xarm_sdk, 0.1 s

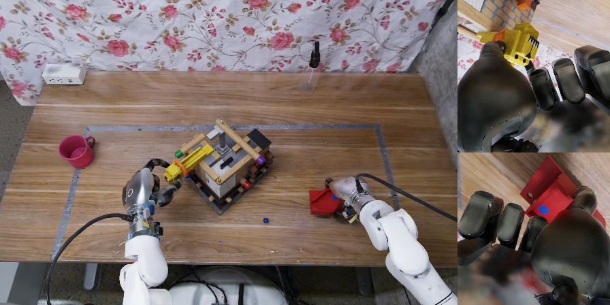R 491 -315 66, -3 6 -100, -100 4 3, 72, tips -6 -131 242, -9 -222 241, 9 -150 145, 31 -152 139, 49 -153 126. L 512 145 207, 63 -53 -57, 65 76 1, 34, tips -34 150 227, -34 196 225, -17 159 128, 3 163 122, 21 171 111. Camera 109 -12 1041, 49 1 -87, 2 -100 0
right.set_servo_cartesian([491.5, -315.2, 65.5, 178.3, 3.4, -92.2])
right.set_gripper_position(645)
right.move_thumb(-6.1, -131.4, 242.0)
right.move_index(-8.6, -221.8, 241.4)
right.move_middle(9.0, -149.7, 144.8)
right.move_ring(30.6, -152.3, 138.6)
right.move_little(49.4, -152.6, 125.9)
left.set_servo_cartesian([512.2, 145.1, 206.7, 178.5, 55.3, 138.5])
left.set_gripper_position(307)
left.move_thumb(-34.1, 149.5, 226.6)
left.move_index(-33.5, 195.7, 224.8)
left.move_middle(-17.0, 158.7, 127.9)
left.move_ring(3.1, 162.6, 122.2)
left.move_little(20.6, 170.9, 110.8)

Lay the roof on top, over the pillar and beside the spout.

right.set_servo_cartesian([509.7, -282.2, 121.4, 178.9, 5.4, -90.6])
right.set_gripper_position(247)
right.move_middle(9.1, -149.6, 145.0)
left.set_servo_cartesian([512.3, 145.2, 206.8, 178.6, 55.3, 138.5])
left.set_gripper_position(0)
left.move_thumb(-34.1, 149.4, 226.6)
